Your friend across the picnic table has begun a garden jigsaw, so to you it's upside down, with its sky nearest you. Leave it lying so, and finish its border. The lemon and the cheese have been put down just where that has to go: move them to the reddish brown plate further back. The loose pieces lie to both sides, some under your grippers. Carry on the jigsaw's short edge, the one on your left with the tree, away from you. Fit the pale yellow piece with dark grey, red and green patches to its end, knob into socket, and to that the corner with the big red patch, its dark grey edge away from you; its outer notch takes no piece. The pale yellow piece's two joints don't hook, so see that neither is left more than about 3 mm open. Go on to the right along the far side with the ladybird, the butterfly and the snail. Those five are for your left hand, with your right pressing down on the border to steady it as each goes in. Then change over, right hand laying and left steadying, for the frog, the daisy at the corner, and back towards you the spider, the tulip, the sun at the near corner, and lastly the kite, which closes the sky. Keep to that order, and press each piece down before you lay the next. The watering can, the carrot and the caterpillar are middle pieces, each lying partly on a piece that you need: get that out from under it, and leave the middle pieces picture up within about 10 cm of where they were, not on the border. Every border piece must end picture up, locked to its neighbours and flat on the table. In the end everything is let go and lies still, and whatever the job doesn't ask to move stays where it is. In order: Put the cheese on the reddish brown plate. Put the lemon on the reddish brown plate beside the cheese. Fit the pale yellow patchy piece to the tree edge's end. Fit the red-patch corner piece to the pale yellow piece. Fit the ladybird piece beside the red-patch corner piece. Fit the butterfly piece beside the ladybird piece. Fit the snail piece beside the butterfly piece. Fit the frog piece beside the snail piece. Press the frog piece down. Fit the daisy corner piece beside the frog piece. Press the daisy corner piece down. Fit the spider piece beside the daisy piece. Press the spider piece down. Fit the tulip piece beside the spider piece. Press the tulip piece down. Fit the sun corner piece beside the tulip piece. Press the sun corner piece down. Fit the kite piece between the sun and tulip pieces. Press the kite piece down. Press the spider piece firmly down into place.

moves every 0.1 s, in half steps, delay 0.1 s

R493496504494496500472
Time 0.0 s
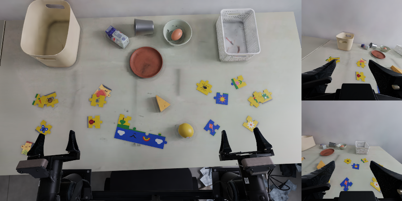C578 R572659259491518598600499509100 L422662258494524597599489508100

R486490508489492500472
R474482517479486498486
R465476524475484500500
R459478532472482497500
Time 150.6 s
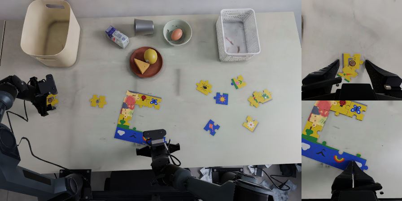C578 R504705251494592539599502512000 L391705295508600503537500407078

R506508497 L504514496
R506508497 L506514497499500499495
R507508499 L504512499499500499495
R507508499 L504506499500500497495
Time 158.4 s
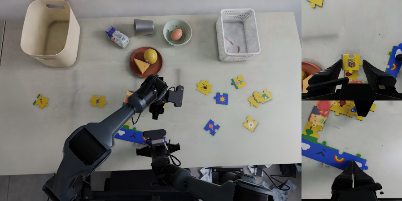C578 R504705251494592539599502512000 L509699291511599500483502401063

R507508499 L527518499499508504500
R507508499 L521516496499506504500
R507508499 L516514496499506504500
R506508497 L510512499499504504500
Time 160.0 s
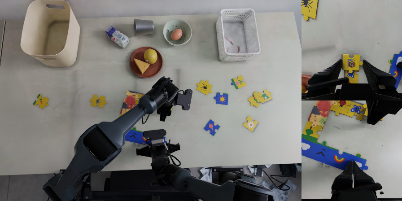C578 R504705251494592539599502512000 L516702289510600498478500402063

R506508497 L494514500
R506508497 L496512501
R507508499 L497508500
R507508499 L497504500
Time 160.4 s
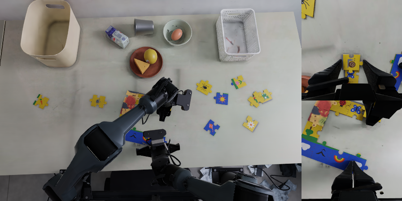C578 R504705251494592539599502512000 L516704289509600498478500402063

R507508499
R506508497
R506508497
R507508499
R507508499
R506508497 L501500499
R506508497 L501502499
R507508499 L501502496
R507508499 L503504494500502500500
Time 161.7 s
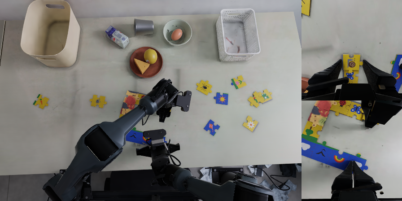C578 R504705251494592539599502512000 L515705288508600498478500403063

R506508497 L501504499
R506508497 L501504499
R507508499 L501506499
R507508499 L500508497
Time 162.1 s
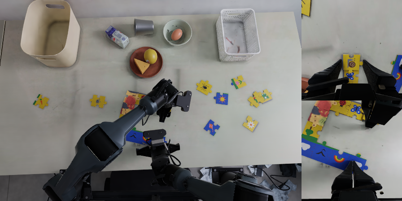C578 R504705251494592539599502512000 L516705288509600498478500403063

R506508497 L500508497
R506508497 L500508497
R507508499 L501506499
R507508499 L501504499
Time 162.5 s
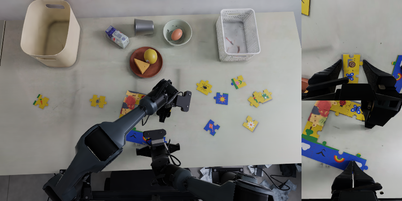C578 R504705251494592539599502512000 L516706288509600498478500403063

R506508497 L501504499
R506508497 L501504499
R507508499 L501504499
R507508499 L501504499
R507508499 L501504499
R506508497
R506508497
R507508499
R507508499
R506508497 L500488497
R506508497 L500476497
R507508499 L497470508497500494500
R507508499 L494464520497500489500
R506508497 L494468517499500490500
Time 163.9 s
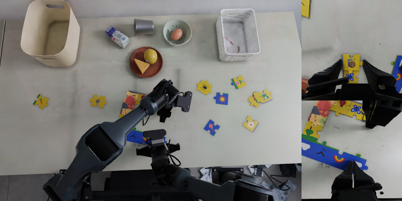C578 R504705251494592539599502512000 L516705288509600498476500403063

R506508497 L494470514499498493500
R507508499 L499474507500498494500
R507508499 L500476503
R506508497 L501480501
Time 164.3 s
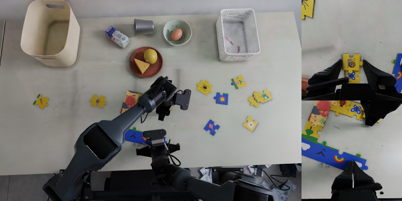C578 R504705251494592539599502512000 L516705289511599497476499403063

R506508497 L501484499
R507508499 L500486497
R507508499 L500488497
R506508497 L503486500
R506508497 L501486501501496496500
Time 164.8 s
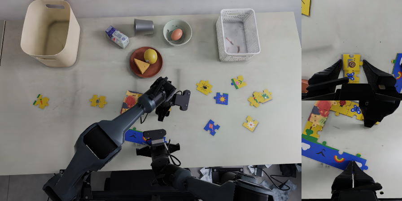C578 R504705251494592539599502512000 L515705289511599496476499403063

R507508499 L501486501
R507508499 L503486500
R506508497 L503486500
R506508497 L503486500
R507508499 L501486501
R507508499 L500486500
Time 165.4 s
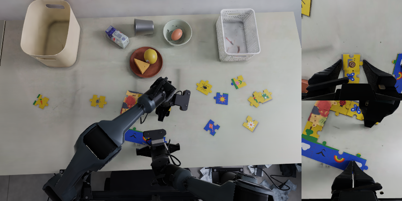C578 R504705251494592539599502512000 L515706289511599496476499403063

R506508497 L500488500
R506508497 L501488501
R507508499 L501492501
R507508499 L500496503
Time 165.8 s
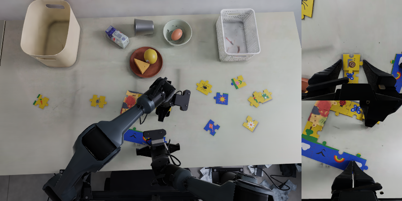C578 R504705251494592539599502512000 L515704288512599497477499403063

R507508499
R506508497
R506508497
R507508499
R507508499
R506508497 L501500499
R506508497 L501502499
R507508499 L501504499500502500500
R507508499 L501504499
R506508497 L501506496
R506508497 L500506497
R507508499 L500508497
R507508499 L500508497
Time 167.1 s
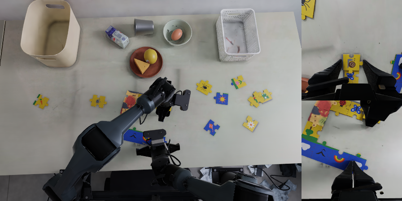C578 R504705251494592539599502512000 L516704289513599497477500403063

R506508497 L500508497
R506508497 L499510496
R507508499 L499512496
R507508499 L499514496
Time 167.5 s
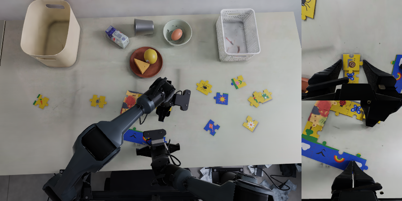C578 R504705251494592539599502512000 L516705289513599497477500403063

R507508499 L499512496
R506508497 L499510496
R506508497 L499510496
R507508499 L499510496
R507508499 L499510496
R506508497 L499510496
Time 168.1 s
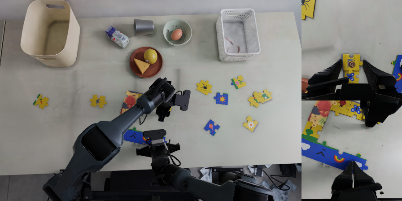C578 R504705251494592539599502512000 L516705289513599497477500403063

R506508497 L500506497
R507508499
R507508499
R506508497
R506508497
R507508499
R507508499
R506508497 L500490500
R506508497 L499478499
R507508499 L497470508500500497500
R507508499 L494464520
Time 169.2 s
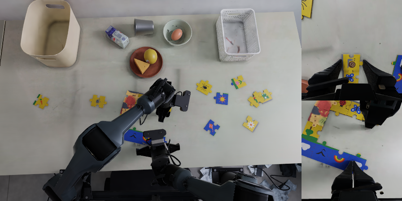C578 R504705251494592539599502512000 L516705288513599497477500403063

R507508499 L496466521
R506508497 L496472516
R506508497 L496482510
R507508499 L494486506
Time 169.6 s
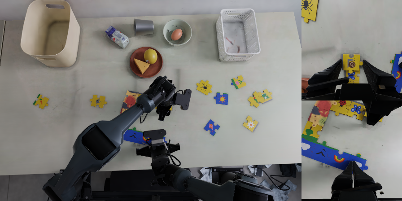C578 R504705251494592539599502512000 L516703289514599497475500403063

R507508499 L496488504
R506508497 L497492503
R506508497 L497494500
R507508499 L497496500
R507508499 L497496503
R507508499 L499494504
